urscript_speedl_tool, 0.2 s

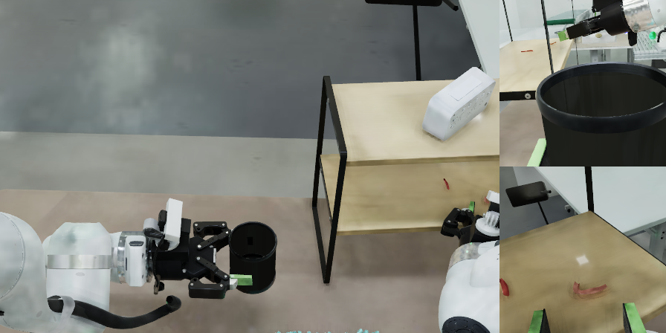R 426 882 753, 39 28 88, 91 0 -40, 56. L 3 894 662, 100 2 0, 0 0 -100, 80. Camera 1075, 0 71 70, 100 0 0

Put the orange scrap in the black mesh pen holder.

speedl(in_tool([0.001, -0.002, 0.028, 0.02, 0.06, -0.01]), a=5) # right
rq_move(91) # right
speedl(in_tool([0.000, 0.000, 0.000, 0.00, 0.00, 0.00]), a=5) # left
rq_move(139) # left
